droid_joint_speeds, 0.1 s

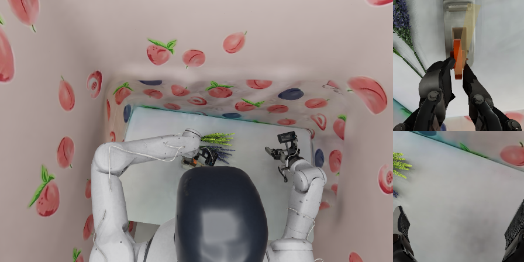R joints -86 -72 112 -116 -57 -24 66, 459 -347 209, 78 22 -59, 27 -96 0, 121. L joints -7 -73 25 -84 27 -38 -51, 410 56 116, 3 -3 -100, -92 38 -4, 9. Camera 69 34 1273, 39 0 -92, 2 -100 1

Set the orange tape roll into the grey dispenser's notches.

[0.00, 0.00, 0.00, 0.00, 0.00, 0.00, 0.00, 0.00, 0.02, -0.07, 0.02, 0.21, -0.16, -0.15, -0.05, 1.00]
